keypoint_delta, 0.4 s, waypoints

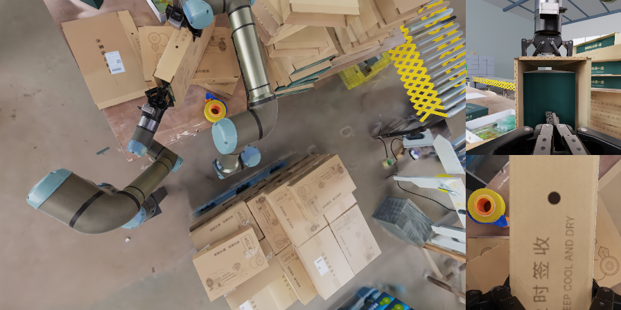R -32 793 570, 0 100 1, -93 0 36, 74. L -108 839 364, 37 -1 93, 93 -3 -37, 0. Camera 1509, 21 97 7, 98 -21 0

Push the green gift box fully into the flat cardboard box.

R499504501479500507522500490 L506499517500501499500501499
